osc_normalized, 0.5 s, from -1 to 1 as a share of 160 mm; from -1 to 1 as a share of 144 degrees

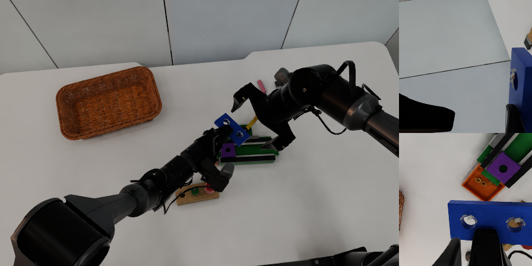R 328 -120 230, 7 32 -94, -83 -50 -23, 98. L 341 -69 182, 57 -79 -23, -11 20 -97, 10. Camera 76 34 846, 38 -6 -92, -14 -99 0

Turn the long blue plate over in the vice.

[-0.001, -0.002, 0.002, 0.000, 0.000, 0.000, -0.99, -0.010, -0.030, -0.008, 0.018, -0.022, -0.016, 1.00]
